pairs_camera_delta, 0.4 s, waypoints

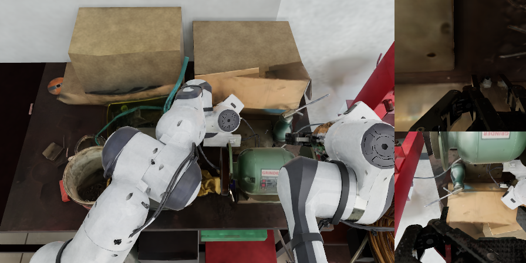R 286 18 846, 1 -1 100, -100 -3 1, 88. L 68 -68 1339, -8 -10 99, -100 1 -8, 31. Camera 1159, -1 -48 -88

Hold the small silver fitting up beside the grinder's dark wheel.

L: position x=-1 y=-7 z=+7 rotation rx=+3.6 ry=-0.3 rz=-1.2 grip=-3
